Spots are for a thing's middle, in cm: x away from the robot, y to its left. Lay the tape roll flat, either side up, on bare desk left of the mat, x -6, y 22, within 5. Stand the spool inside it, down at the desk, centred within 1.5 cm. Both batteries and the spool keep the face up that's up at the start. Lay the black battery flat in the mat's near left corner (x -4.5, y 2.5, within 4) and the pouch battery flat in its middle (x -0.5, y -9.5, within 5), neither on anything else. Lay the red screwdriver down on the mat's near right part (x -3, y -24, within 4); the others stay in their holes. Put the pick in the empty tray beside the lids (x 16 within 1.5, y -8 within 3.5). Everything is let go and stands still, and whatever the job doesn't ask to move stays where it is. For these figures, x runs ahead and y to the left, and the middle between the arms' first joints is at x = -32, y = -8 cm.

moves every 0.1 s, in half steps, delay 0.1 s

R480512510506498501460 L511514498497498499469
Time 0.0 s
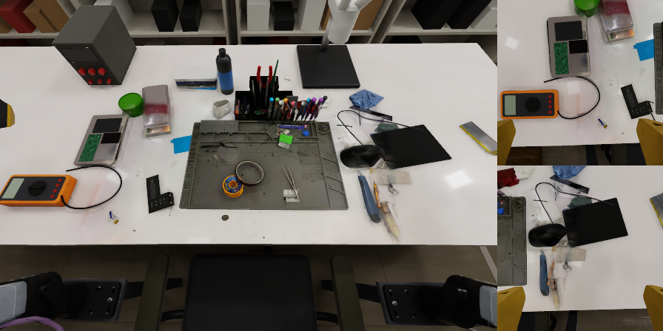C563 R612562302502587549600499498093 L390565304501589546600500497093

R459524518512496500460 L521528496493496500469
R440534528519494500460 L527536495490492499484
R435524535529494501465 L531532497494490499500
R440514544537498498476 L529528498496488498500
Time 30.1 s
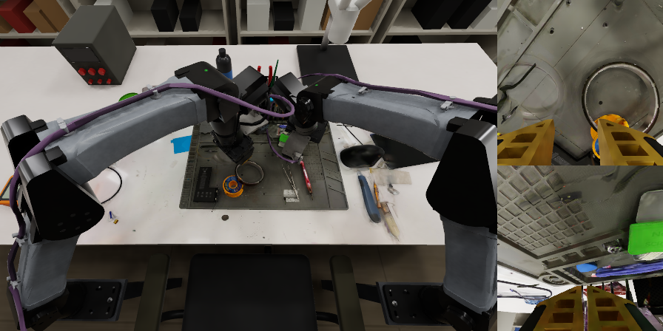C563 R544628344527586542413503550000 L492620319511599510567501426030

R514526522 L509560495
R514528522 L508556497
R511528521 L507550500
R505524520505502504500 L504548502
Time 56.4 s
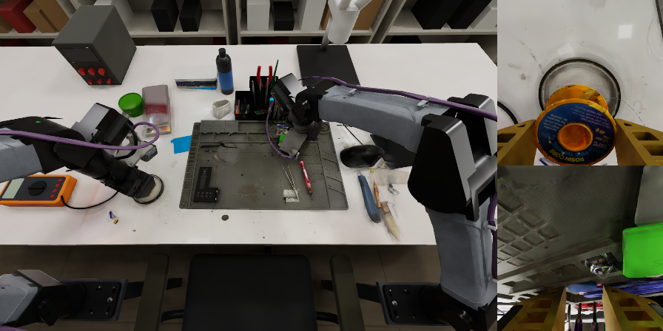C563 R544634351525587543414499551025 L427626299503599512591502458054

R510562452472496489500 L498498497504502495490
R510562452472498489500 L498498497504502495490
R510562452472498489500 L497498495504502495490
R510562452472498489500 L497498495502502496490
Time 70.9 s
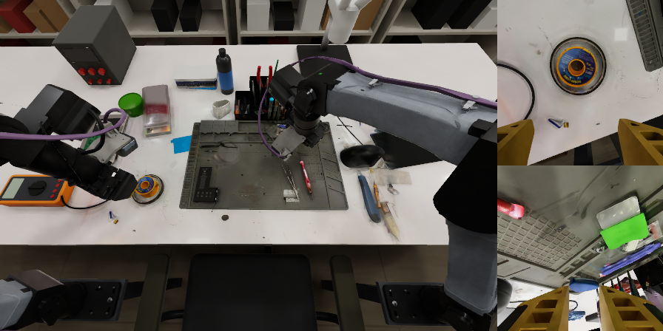C563 R540622336519593532434488574020 L425610294506599514591500458063

R473428514526548550500
R469428519526550550500
R467428523527550551500
R460428530529550550500
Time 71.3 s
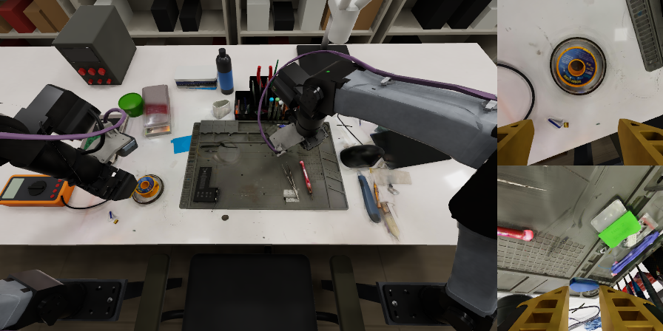C563 R538621332513595529454480587020 L425610294506599514591500458063

R458428531530550552500
R453428534532552551500
R452428532532552551500
R448426537532552551500
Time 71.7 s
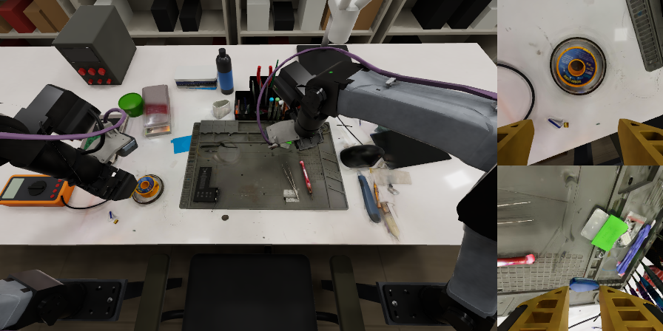C563 R535621331506596528479473594020 L425610294506599514591500458063

R449426539532554551500
R448426541532554551500
R448426541532554551500
R448424541532554551500
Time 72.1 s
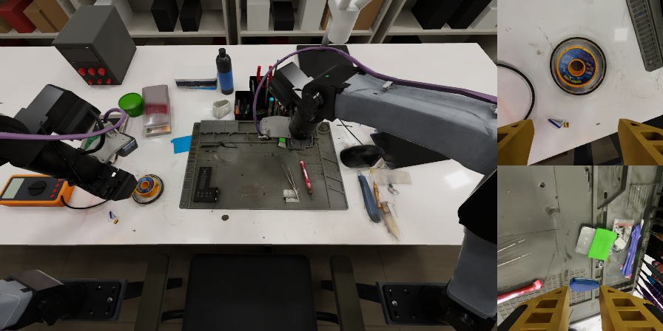C563 R531621331500595531506469595020 L425610294506599514591500458063

R446424543530554552500
R446424545531556554500
R447424547531556554500
R445426548530556552500
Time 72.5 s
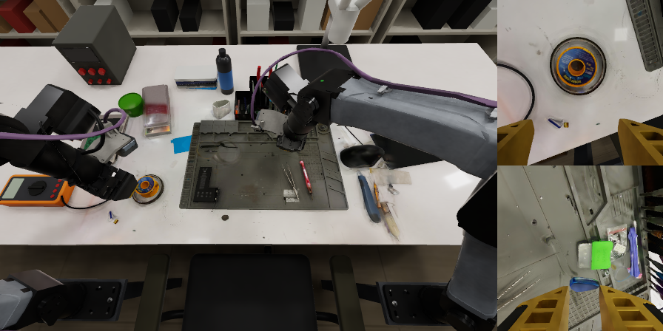C563 R526620331496594534534470589020 L425610294506599514591500458063

R444426551530554552500
R442428555530554552500
R440432558531554554500
R437436562529554555500
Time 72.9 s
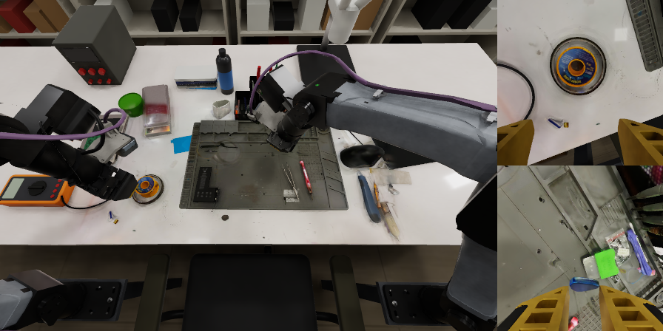C563 R521620331491592537558474577020 L425610294506599514591500458063

R437440565528554553500
R436446568526556554500
R434450569525556552500
R431456575527556551500
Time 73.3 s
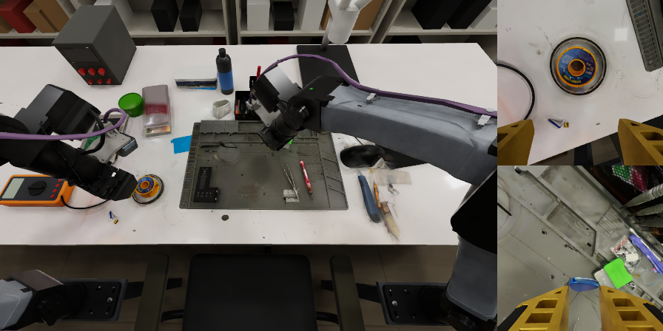C563 R516620333487590541578484560020 L425610294506599514591500458063

R431458578528556549500
R437464581530546540500
R450466578532538532500
R459464575530530526500
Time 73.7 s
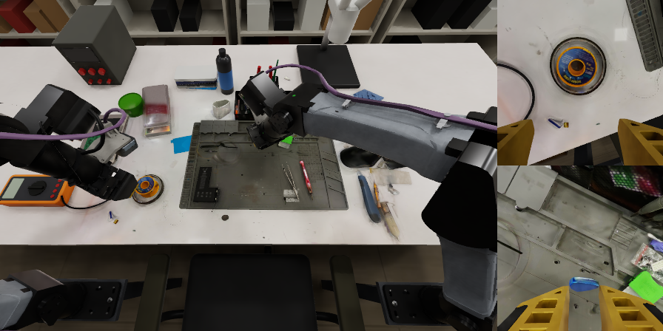C563 R509624336485589544590495542020 L425610294506599514591500458063

R466454570533524522500
R466448570531520521500
R468446567532516518500
R467450565532514518500
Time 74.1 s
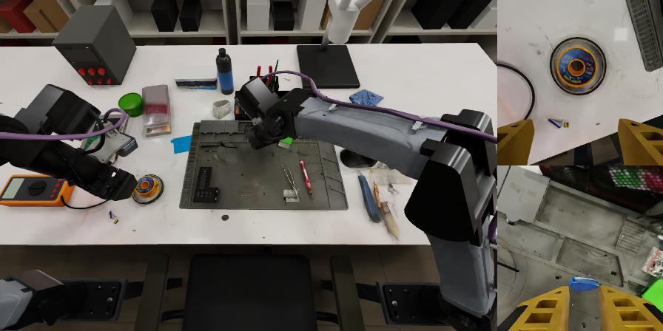C563 R507627338486588546594497535020 L425610294506599514591500458063

R471454563531514516500
R471458563530512514500
R469454564530512514500
R471448560531512516500
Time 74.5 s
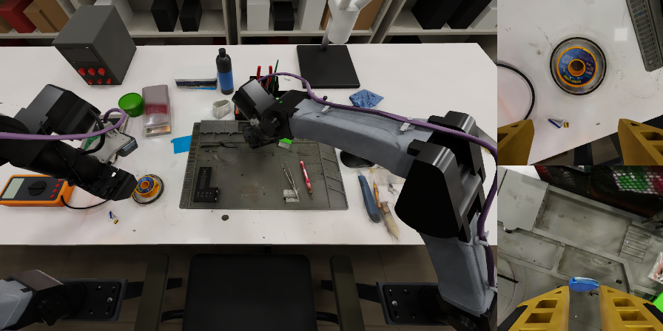C563 R505629340487588546594497533020 L425610294506599514591500458063

R475442555530510514500
R477440554530510514500
R477440554530510514500
R477440554530510514500
R479442553530508514500
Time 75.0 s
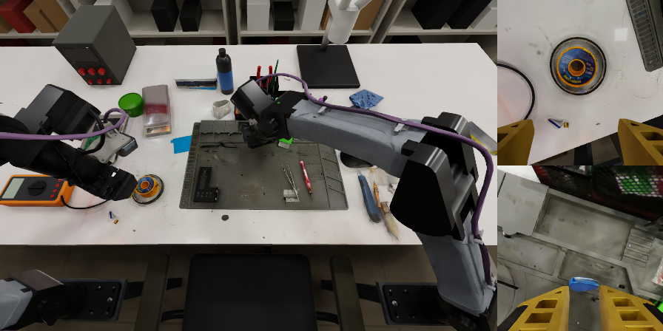C563 R505630341487587547595497532020 L425610294506599514591500458063

R479442553530508514500
R479444553530508514500
R479444553530508514500
R479444553530508514500
R479444550527508514500
R479444550527508514500
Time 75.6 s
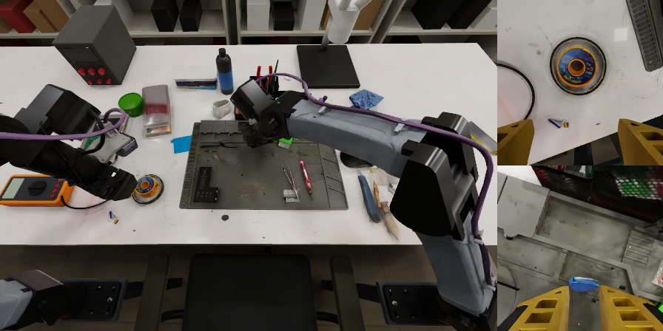C563 R505629341487587548595497531020 L425610294506599514591500458063

R480446548527508514500
R479448546525506513500
R481450545525506513500
R480450543525506513500
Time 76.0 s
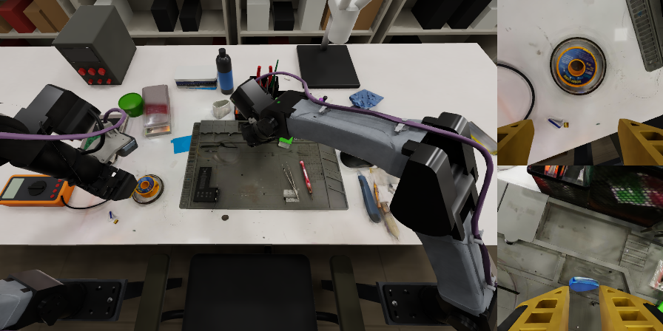C563 R505629342487586549595497531020 L425610294506599514591500458063

R480452543525506513500
R481452542523506514500
R481452542523506514500
R481452542522506512500
R481452542522506512500
R481452542522506512500
R482454539522506512500
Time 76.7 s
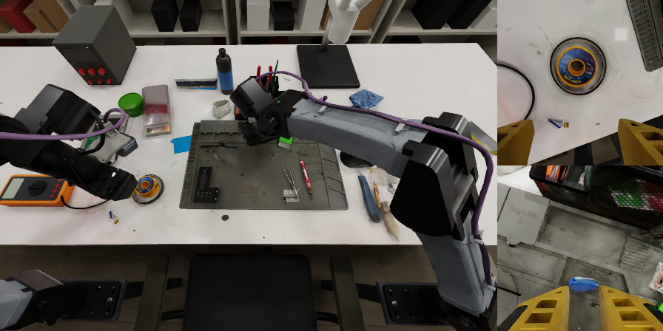C563 R504628342487586550595497531020 L425610294506599514591500458063

R484456538522506512500
R484462536521506511500
R485464533518506510500
R486464530518504510500
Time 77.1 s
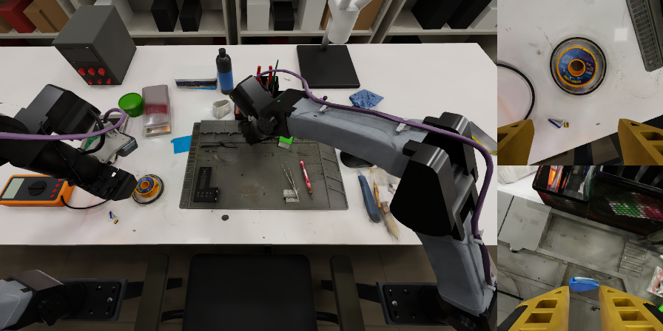C563 R504627343486585552595497530020 L425610294506599514591500458063

R486466530516504511500
R486466530516504511500
R485470540519504512500
R486474549520504513500
R485480556520504513500
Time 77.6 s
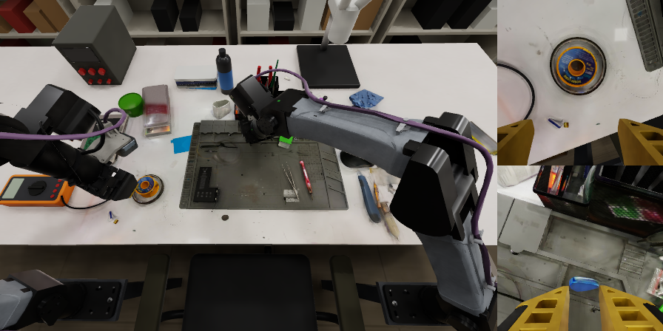C563 R504627344486584553595497530020 L425610294506599514591500458063

R489486558520504513500
R489484554519504512500
R492482552519504512500
R494480551519504512500
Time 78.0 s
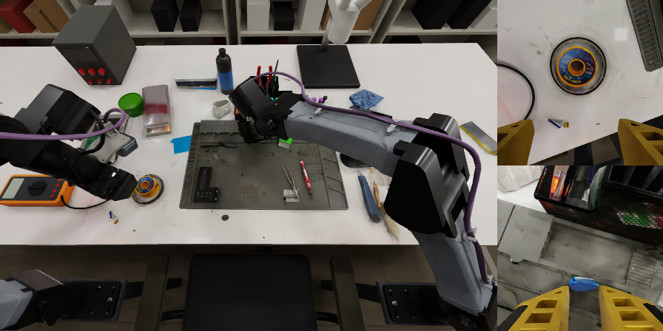C563 R502629346485583554596499530020 L425610294506599514591500458063

R494478551519504512500
R494484548516502511500
R498488546515502509500
R497488544514502508500
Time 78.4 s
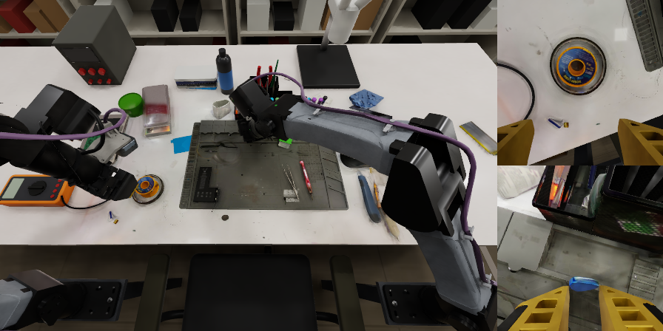C563 R502630348484582555596500529020 L425610294506599514591500458063

R496484540514502508500
R495478538514502508500
R493472537515502509500
R493472537515502509500
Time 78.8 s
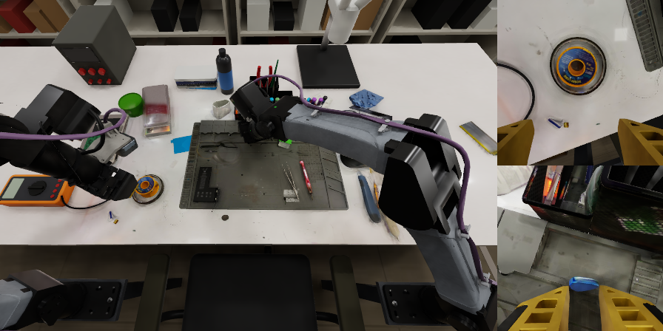C563 R502632348484582555596499529020 L425610294506599514591500458063

R494472539515502509500
R493472537515502509500
R493472537515502509500
R493472537515502509500
R493472537515502509500
R493472537515502509500
R495474534514502508500
R498478527510500505500
R499486517507500503500
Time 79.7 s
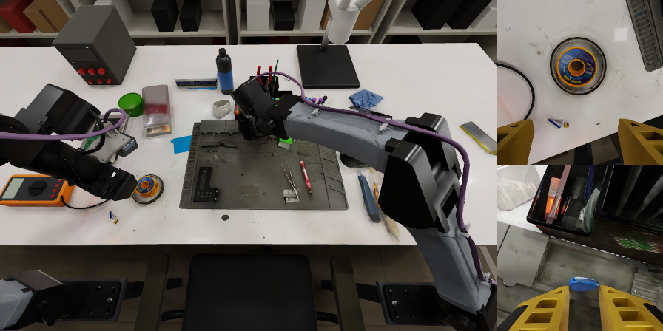C563 R501630351482579558596501528020 L425610294506599514591500458063

R499490510
R497492507
R499494506
R499494506
R499494506
R499494506
R499494506
R498496504
R499494506
R499496506
R498496504
R498496504
R499504503
R501512502501500497500
R504520500
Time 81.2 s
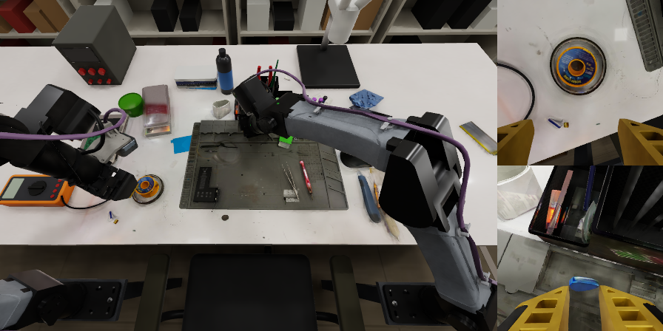C563 R501629352481578559596501529020 L425610294506599514591500458063

R505528497497500495500
R507530496497502495500
R509534495496502493500
R507524496497502495500
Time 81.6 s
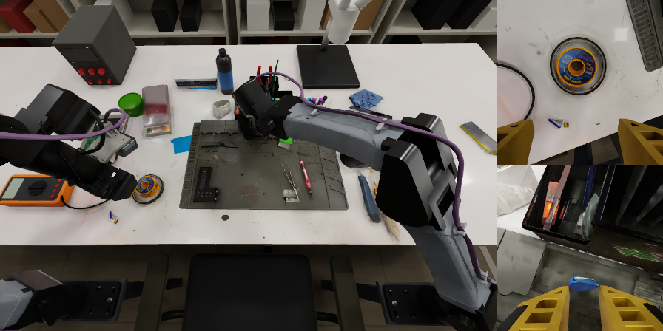C563 R501632352482579559596501529020 L425610294506599514591500458063

R507516496
R506512494498500497514
R506512494498500497510
R506512494498500497505
